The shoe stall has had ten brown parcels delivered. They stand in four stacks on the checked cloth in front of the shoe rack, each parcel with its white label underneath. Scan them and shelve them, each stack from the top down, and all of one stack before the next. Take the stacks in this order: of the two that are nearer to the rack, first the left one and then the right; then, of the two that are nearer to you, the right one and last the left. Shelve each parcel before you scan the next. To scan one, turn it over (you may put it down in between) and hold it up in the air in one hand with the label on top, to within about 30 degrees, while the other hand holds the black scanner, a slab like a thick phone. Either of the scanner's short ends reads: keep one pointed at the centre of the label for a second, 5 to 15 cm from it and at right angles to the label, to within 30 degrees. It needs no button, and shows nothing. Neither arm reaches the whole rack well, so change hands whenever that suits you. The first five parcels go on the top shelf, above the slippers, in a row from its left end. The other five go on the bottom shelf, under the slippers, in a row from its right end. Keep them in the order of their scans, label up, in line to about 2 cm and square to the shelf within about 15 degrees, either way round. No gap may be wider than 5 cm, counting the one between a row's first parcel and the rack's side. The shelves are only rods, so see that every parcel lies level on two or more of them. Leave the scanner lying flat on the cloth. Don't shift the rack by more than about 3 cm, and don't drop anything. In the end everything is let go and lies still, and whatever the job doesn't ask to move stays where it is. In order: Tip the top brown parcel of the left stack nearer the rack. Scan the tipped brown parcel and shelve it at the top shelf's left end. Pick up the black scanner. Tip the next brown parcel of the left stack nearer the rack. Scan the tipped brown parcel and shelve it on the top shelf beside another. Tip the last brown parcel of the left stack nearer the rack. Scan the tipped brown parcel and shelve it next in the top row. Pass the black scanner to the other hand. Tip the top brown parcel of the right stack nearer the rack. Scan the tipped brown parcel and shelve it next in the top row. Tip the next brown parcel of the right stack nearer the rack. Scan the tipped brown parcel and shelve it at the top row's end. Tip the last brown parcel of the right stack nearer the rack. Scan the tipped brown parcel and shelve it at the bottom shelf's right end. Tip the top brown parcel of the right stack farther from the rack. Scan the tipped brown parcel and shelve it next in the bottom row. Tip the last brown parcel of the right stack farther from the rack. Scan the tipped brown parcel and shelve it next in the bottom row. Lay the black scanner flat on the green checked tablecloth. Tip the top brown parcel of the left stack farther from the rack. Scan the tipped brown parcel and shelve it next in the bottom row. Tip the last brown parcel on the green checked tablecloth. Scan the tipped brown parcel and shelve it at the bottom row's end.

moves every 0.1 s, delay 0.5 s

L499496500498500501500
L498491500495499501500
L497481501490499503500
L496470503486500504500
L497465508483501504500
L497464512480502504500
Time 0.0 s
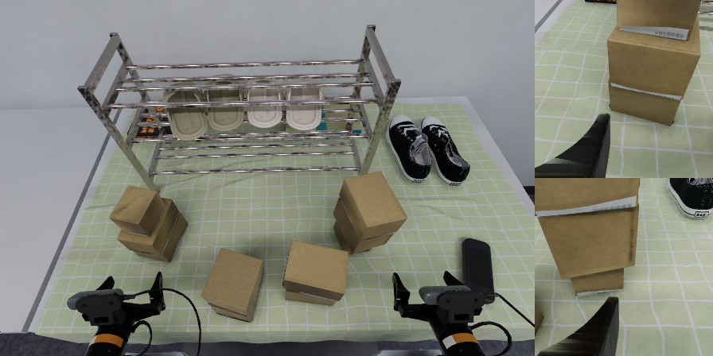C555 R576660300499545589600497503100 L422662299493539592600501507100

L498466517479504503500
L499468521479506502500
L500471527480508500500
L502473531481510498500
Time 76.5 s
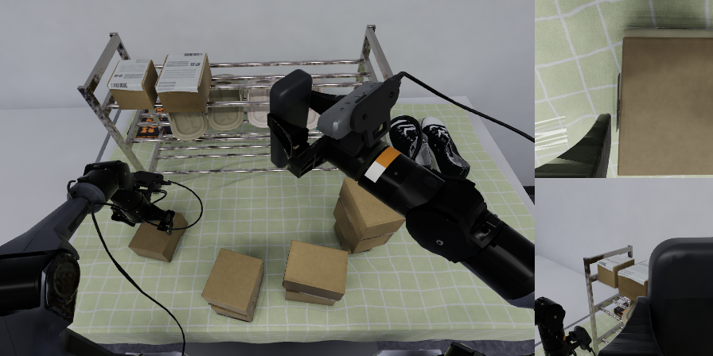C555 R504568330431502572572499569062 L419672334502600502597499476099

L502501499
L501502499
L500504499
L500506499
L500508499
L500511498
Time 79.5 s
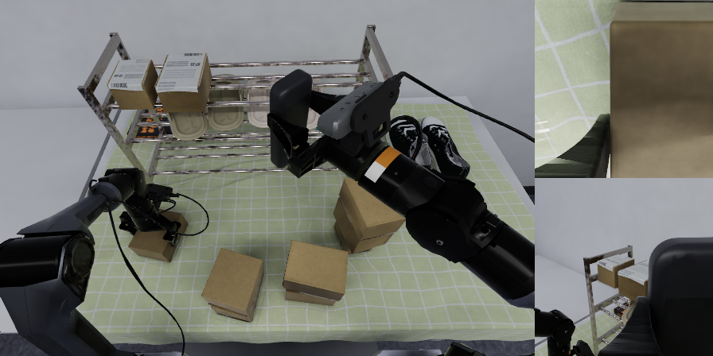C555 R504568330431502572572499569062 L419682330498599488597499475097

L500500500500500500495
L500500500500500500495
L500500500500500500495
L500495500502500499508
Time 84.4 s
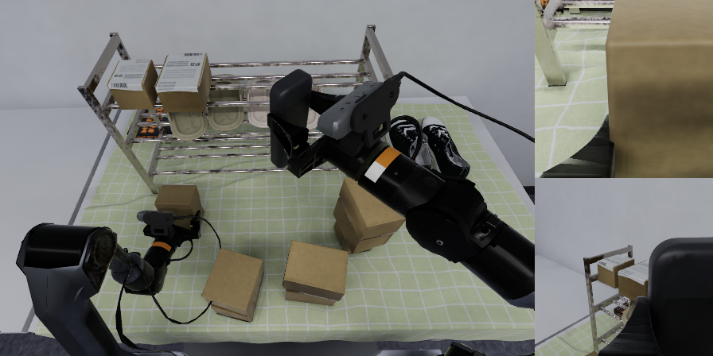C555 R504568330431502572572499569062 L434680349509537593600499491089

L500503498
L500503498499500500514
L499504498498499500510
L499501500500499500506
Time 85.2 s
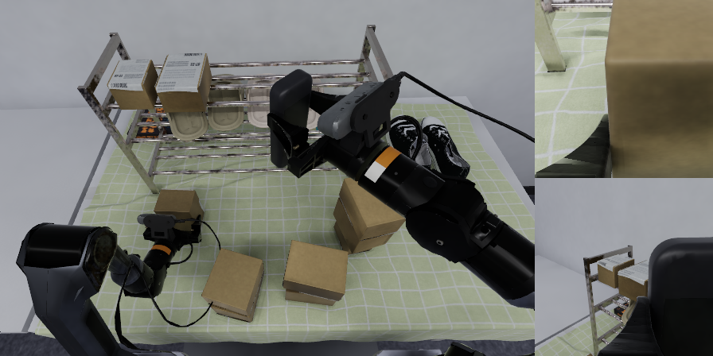C555 R504568330431502572572499569062 L433686344508546588600499491098

L500490506500500500500
L500489504494500500500
L500490502489500500500
L500490501485500501500
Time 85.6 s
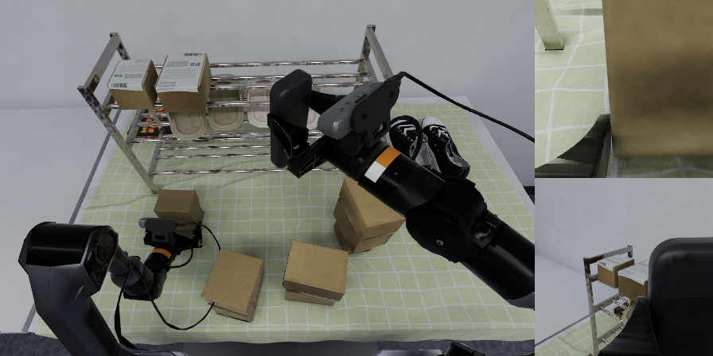C555 R504568330431502572572499569062 L433686345508545589600500491099

L500489500483500501500
L500490499481500501500
L500491499480500501500
L500497498478500501500
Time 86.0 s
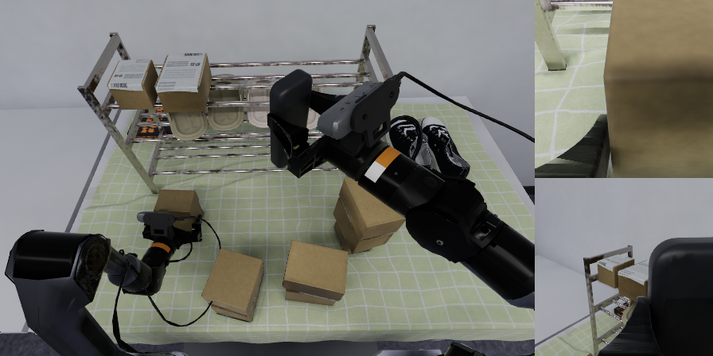C555 R504568330431502572572499569062 L433680347508546588600500491099

L500501497476500501500
L500503495475500502500
L500503493474500502500
L501502492474500501500
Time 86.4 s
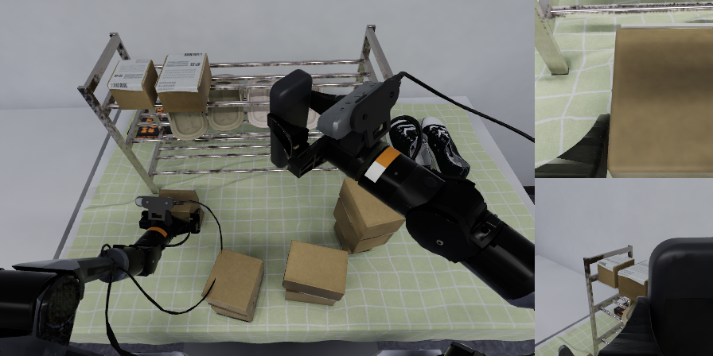C555 R504568330431502572572499569062 L433675349507561579600500491099

L501504491474500501500
L501508490473501501500
L501509491473501502500
L501509491473500502500
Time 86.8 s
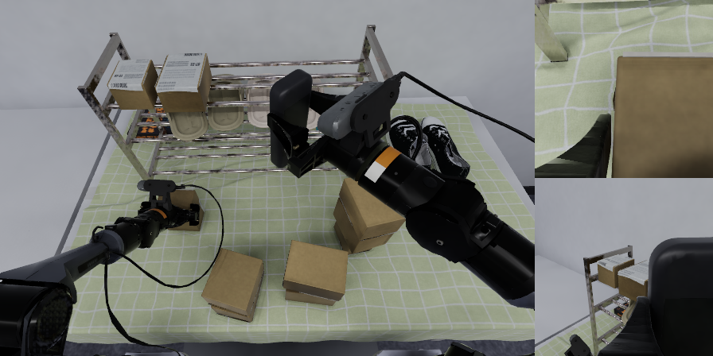C555 R504568330431502572572499569062 L433674350505578562600500492099

L500508491473500502500
L500507490474500502500
L500507490474500502500
L499506490479500502500
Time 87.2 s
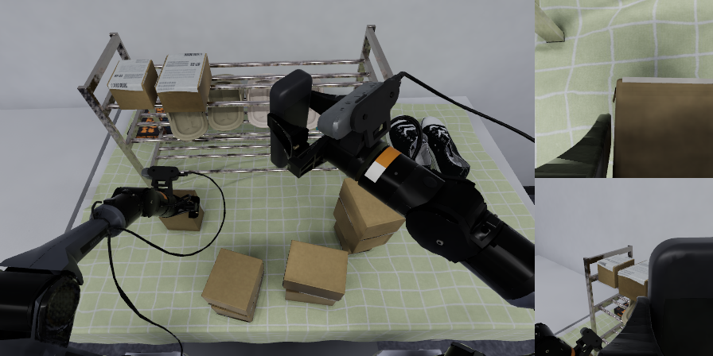C555 R504568330431502572572499569062 L433674350504591540600499492099

L499504490483500501500
L499503490489500501470
L499502491493500501470
L499502492495500501481
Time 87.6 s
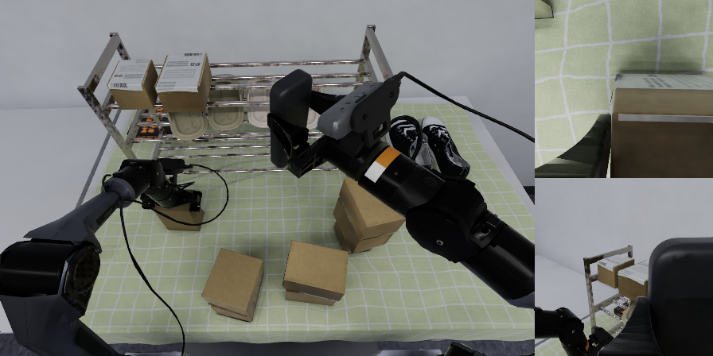C555 R504568330431502572572499569062 L434675350503599516600499492099

L499502493496500501482
L499502494496500501483
L499502493496500501483
L499502494497500501490
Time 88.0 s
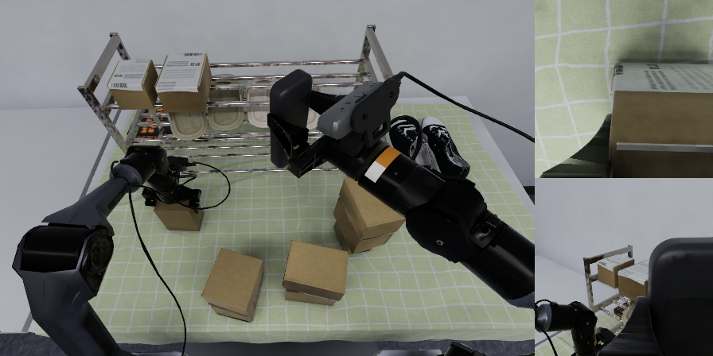C555 R504568330431502572572499569062 L434675349502600506600499492088

L500502495
L500502496
L500502496
L500502497
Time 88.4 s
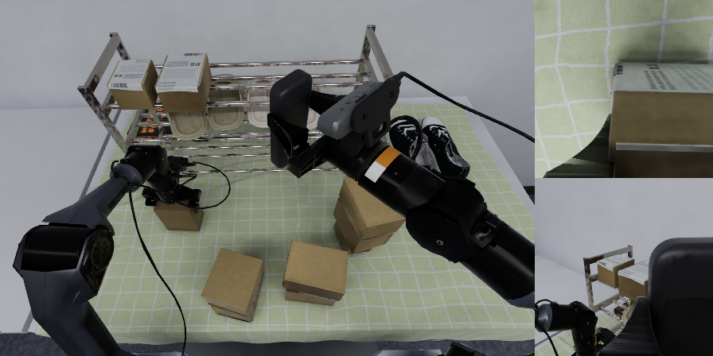C555 R504568330431502572572499569062 L434675349502600505600499492087

L499502497
L499502498
L499502498
L499502498
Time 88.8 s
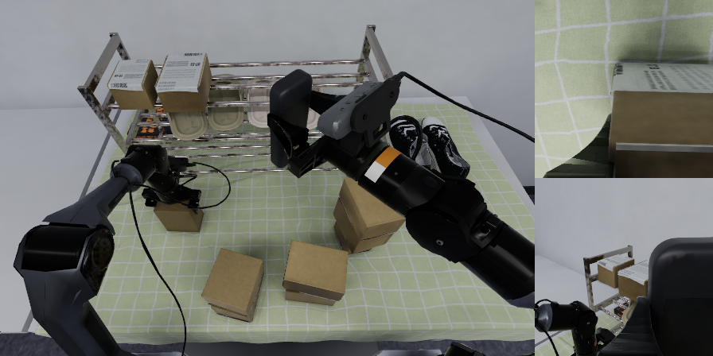C555 R504568330431502572572499569062 L434675349502600504600499492087

L500501498
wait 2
L500495499502500500490
L500490500504500499490
L501479502510500499490
L502468506517501499490
L507462511525502498490
L512460517531503497490
L516464518533504496490
L519467516533505496490
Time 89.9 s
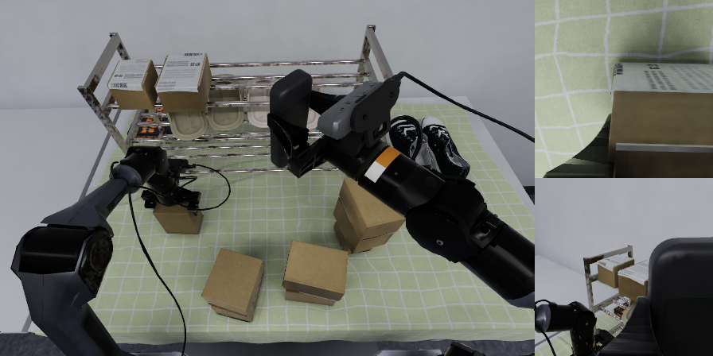C555 R504568330431502572572499569062 L434675346501600502600499492087

L520467514533505495490
L521465513533505495490
L520462511534505494490
L520460509534505494490
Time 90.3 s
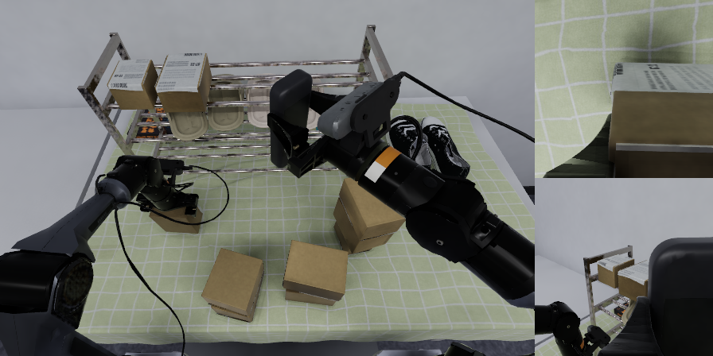C555 R504568330431502572572499569062 L436668344503597522599499489087

R494499503 L520458507534505493490
R488497506500499500490 L519457505534505492490
R475494511500497500490 L519456509533505492490
R464493514500496500490 L519455512532504492490
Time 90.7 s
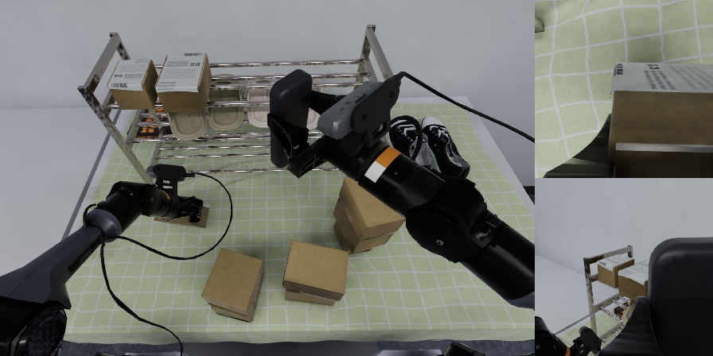C555 R504568330431502572572499569062 L441664342509588547598499482087

R467496512500496500490 L515458515527503493490
R465499511499496500490 L515456516526502492490
R462499511499496500490 L516455517527502491490
R463498510499496500490 L515455517526502491490
